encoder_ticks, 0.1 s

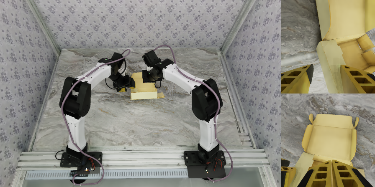R joints 34 115 95 -42 2 24, 414 -33 112, 40 23 -89, 19 -97 -17, 0. L joints -24 116 90 -52 26 -27, 370 73 78, 1 -47 -88, 3 -88 47, 42. Camera -186 15 942, 52 -1 -86, -1 -100 0
2434,3356,3126,1570,2067,2325,0,1773,3368,3071,1462,2340,1743,42

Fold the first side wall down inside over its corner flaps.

2434,3356,3126,1570,2067,2325,0,1750,3290,2972,1519,2339,1711,44
